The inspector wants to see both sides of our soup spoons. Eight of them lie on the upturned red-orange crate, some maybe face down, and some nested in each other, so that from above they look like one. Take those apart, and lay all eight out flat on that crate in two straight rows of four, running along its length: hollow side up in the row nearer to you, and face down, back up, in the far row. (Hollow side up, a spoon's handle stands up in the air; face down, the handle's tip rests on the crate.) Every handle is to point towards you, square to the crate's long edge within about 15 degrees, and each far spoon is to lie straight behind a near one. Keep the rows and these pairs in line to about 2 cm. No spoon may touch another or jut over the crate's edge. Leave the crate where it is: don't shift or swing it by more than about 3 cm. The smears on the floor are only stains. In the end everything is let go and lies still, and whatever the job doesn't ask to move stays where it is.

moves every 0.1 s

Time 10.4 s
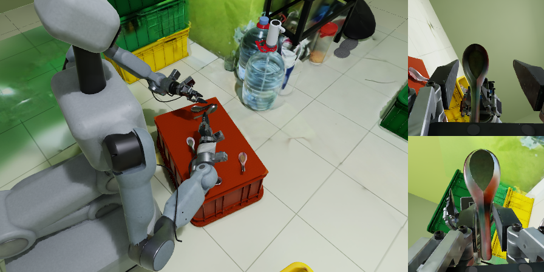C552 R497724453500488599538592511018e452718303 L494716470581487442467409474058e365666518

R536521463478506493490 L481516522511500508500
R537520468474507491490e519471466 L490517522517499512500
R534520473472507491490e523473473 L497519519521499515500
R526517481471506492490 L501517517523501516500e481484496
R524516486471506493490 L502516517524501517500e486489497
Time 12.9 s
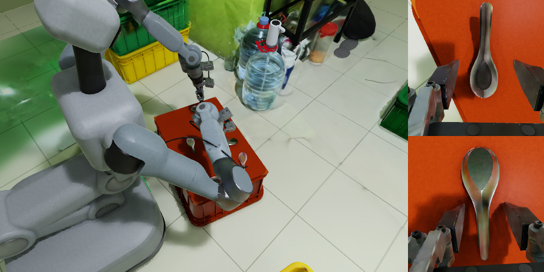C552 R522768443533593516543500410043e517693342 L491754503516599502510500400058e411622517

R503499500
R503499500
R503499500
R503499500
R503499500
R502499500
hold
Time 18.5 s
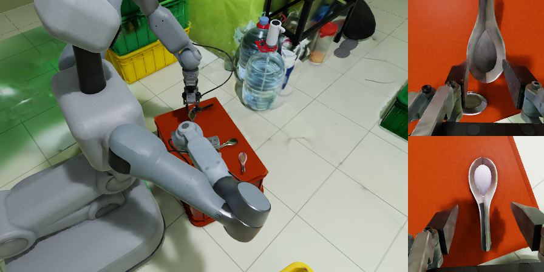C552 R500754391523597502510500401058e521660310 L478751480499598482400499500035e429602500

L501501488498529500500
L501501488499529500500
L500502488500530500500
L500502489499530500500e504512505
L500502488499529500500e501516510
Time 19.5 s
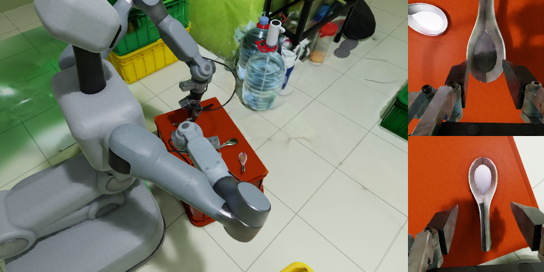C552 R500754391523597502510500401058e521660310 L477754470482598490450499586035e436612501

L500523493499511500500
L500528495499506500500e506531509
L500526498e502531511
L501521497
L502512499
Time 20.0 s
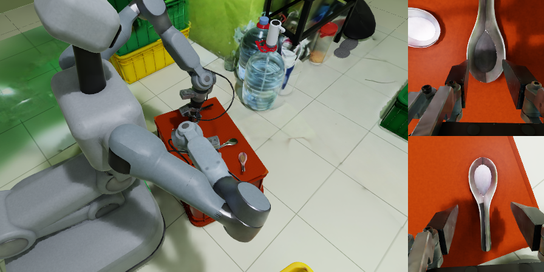C552 R500754391523597502510500401058e521660310 L477765469481598491457500590035e438623503

L502507500
L502504500500499500524e497509505
L501503500500499500524e496509506
L501502500500500500519
L501501500500500499506
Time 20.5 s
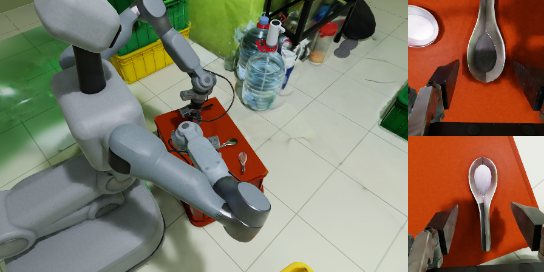C552 R500754391523597502510500401058e521660310 L477766469481598491457500590057e438626504

hold
hold
hold
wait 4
R503502500 L500496500
R506505500 L501491500
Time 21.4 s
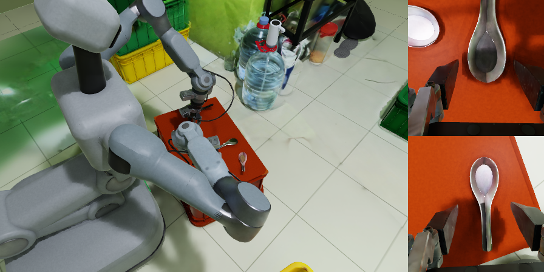C552 R500754392523597503511501401058e521659310 L477766468481598491456500590058e437625505

R513511499 L501481500500499500500
R517517498e502494502 L501473500
R519521498e503495503 L501472496500493501500e488488505
R521521498 L502475492499488502500e488492505
R515518499 L502485486498481502500
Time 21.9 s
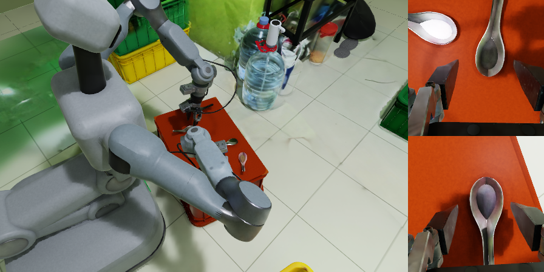C552 R507762392523597503511501401058e521658310 L477755465481597486444500583058e433621506

R509516498499502500500 L503492483499475502500
R504510498 L501497482499473502500
R503506498 L501498481498472502500e488511512
R501503498 L500499480497471502500e484515515
R501503498e503495505 L499500477496471502500
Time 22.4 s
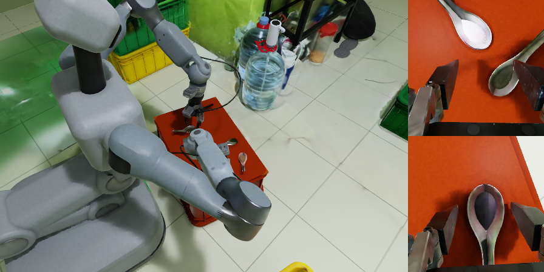C552 R509765392523597503509500400058e521659311 L478753456488596474410500544058e427624510

R500502499499500500470e504494505 L499499477496472502500
R502500499499500499470 L499499477496472501500
R502500499500500499478 L499500477496471501500e477521516
R502500499500500500493 L498500476495472501500e475526517
R502496499500500500493 L498500477495475500500
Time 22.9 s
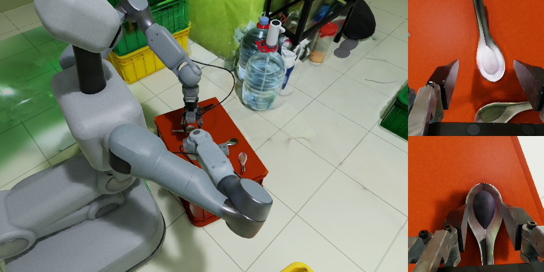C552 R509765392523597502510500400036e522657312 L480753445503594465400500492058e418631516

R502491499500500500493e502491500 L498499480496479500500
R501479501e502487499 L498499485497486500500
R501471503 L498500490498491500500
R500471509 L499500495499495500500
R499473514 L498500498
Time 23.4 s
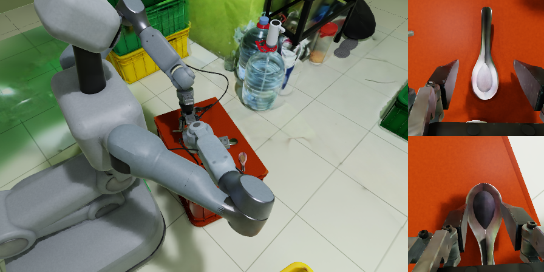C552 R508755393523597502509500400036e523653312 L479753440511593464404500472058e414636519

R499482514 L499499499e506490497
R500490512 Le507488496
R500497506
R502499502e503496505
R503499500e502496503
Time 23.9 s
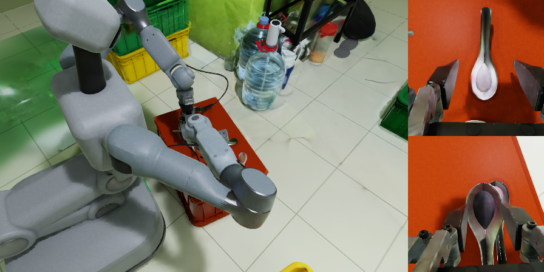C552 R508751397523597503510500400036e525651315 L479753440511593464404500472058e415633518

R502500500
R502500500
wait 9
R499501504500497500490
R498501508500494500490
R496503518500487501490
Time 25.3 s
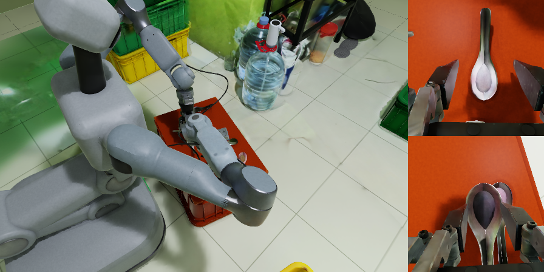C552 R507751399522597504517500401036e526651318 L479753440511592463404500472058e415633518

R495504525499482501490
R496510526499481501490
R497516524500482501490
R498525514500489501490
R497530506499495501490
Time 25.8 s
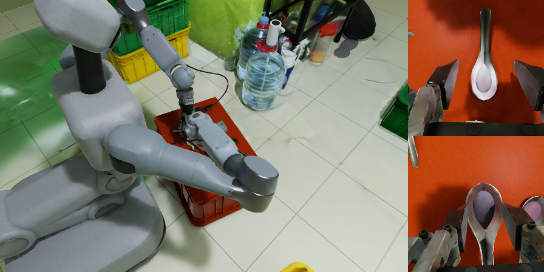C552 R506758410520598509542500409036e528653326 L479753440511592463404500472058e415633518

R497528500
R498523499
R499515499
R498509499
R498504500501500500523
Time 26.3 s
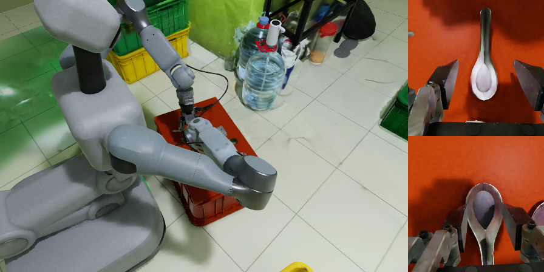C552 R506766410519598509543500410037e529657329 L479753440511592463404500472058e415633518

R497503499500500500523
R497503499500500500519e501497503
R497502499500499501506
hold
hold
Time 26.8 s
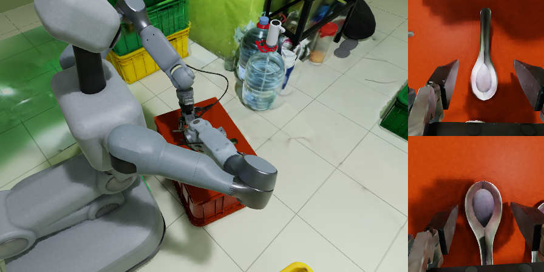C552 R506767410519598509543500410058e529656329 L479753440511592463404500472058e415633518

hold
hold
R499495500 L500504502
R499490500 L499507504
R500478501501500500500 L498515509
R500470501503499501500 L496521512
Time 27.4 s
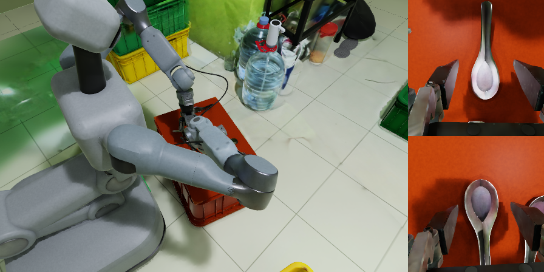C552 R505761410518598509543501410058e527653325 L479756442511592463404501473058e415635518

R503467501509497504487 L495525515
R504468500515495506487 L495527515
R508474496521494509490 L497523512
R508479496525493512500 L497518509500500501500
R512483491527494512500e441496427 L499510505
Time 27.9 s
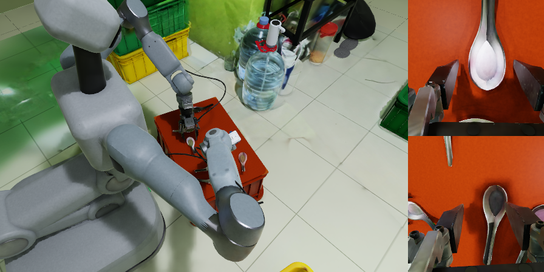C552 R508747410499590544551538423046e512646294 L477766447510592463404500473058e415639519

R514485490527494511500e448497447 L499506502
R514488487527495512500 L499503500
R515488489527495511500 L499502500
R516489487528495511500 L499502501501500500470
R516490487528495511500 L499502501501500500470
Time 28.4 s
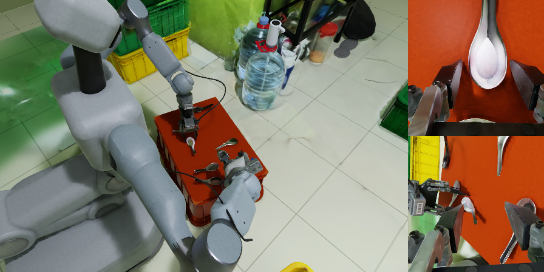C552 R512736408475552581546580462046e499646281 L477767447510593464404500473043e415639519

R517492487528496510500 L499496500500500500478
R517493487527497509500 L499491500500500500493
R516494487527497509500 L502480500500500500493
R515494488528497508500 L504471500500500500493
R513496489525498507500e517544528 L510469499
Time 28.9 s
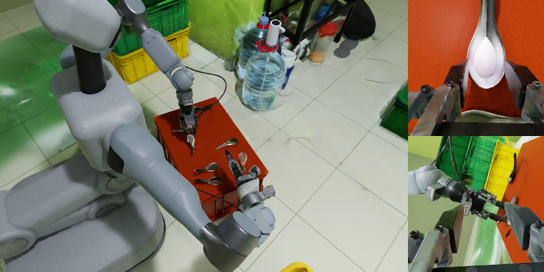C552 R518727404464498593531594514046e509657292 L478759447510593464404500473036e414635519

R511498490522498507500e509547524 L513473498
R510498493516500505500 L513482497e502496499
R507501496509500502500 L512490497e504499498
R507499495506502501500e470535484 L507497499
R506498497504502501500e483519492 L502499500
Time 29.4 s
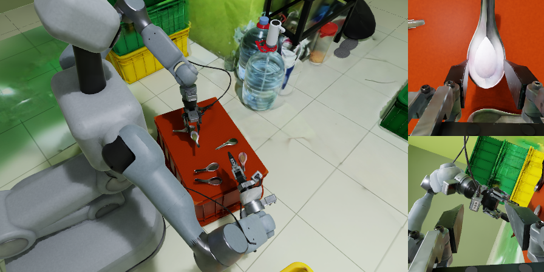C552 R521726402463478590525591533046e503677294 L482753446510593464404500473036e414633518

R505500497e497502498
R502500499e504494501
Re505494502
R499502499e505494502
R499502499e505494502
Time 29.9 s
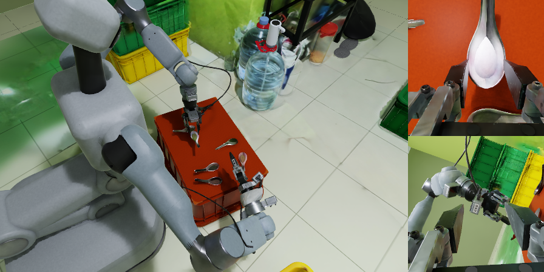C552 R522726402464477591525591533046e501679293 L482753446510593464404500473036e414633518

Re506493502
Re506493502
Re506493502
R500501500500500500500 L502498500499501497490
L504497499498503495490
L507492497496508488490
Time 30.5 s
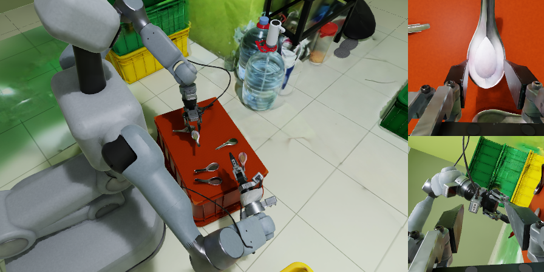C552 R522726402464477591525591533046e501679293 L484752446515591461403506477036e411633519

L510489496494511483490
L511486496493513479490
L513484495493515476490
L512484494494515475490
L512484494494514475490e472520506
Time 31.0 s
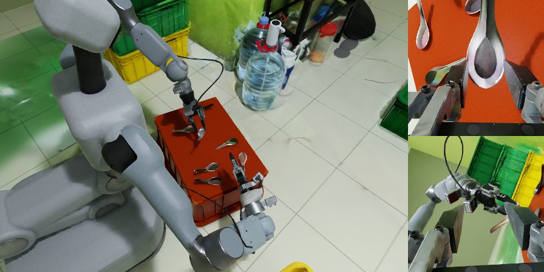C552 R522726402464477591525591533046e501680293 L492743444538575446411545499036e398636522

L513483493495514475490e475522505
L516483495496513474490
L517481494498513474490
L516482496499513475490
L518481495500512474490
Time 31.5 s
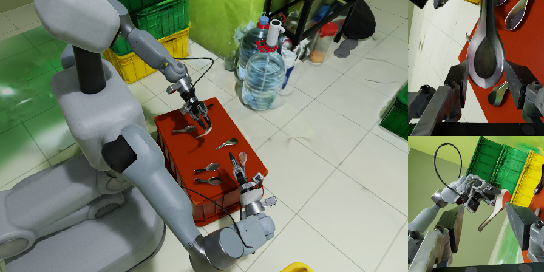C552 R522726402464477591525591533046e501680293 L500733441553550432444581517036e392645524

L519482497501511473490e497523500
L518480494502511473490e500524499
L520478495502511473490
R497498507 L522477494504511473490
R494496513 L523477495505510473490
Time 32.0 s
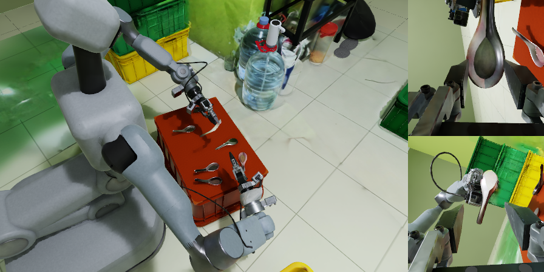C552 R521726403464478591525591532045e501680293 L511721438557527423495595530036e394653523

R488491528 L521479495504509476490e514516496
R483488540 L518482496504508480490e513515496
R480483546e495513504 L513488498503505486490
R480482546e495516505 L509491498502503491490
R483485538 L504497498501502496490
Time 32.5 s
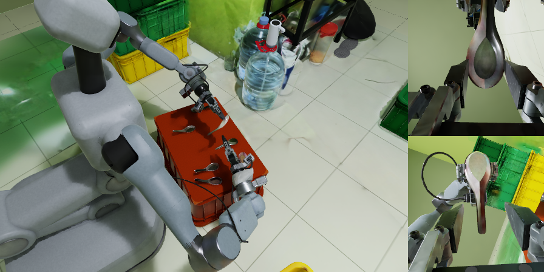C552 R514721422465478591526591532045e500684295 L517714437555516418524591535036e400658522

R485487532 L501499498
R490490523
R493491518 L499501498
R496494511 L499501498
R498495507 L499501498
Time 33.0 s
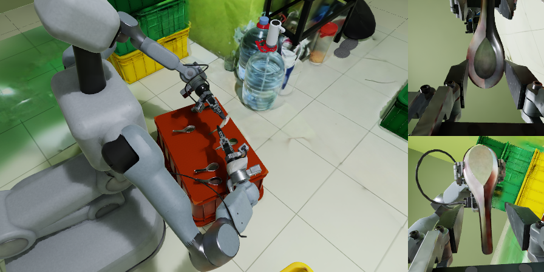C552 R509719431464477591525591533045e500687297 L518714437555516418525590535036e400658522

R500497503 L499500498
R500497502 L499500498
R500497501500500500463 L499500498
R501498501500500500463 L499500498
R501498501500500500472
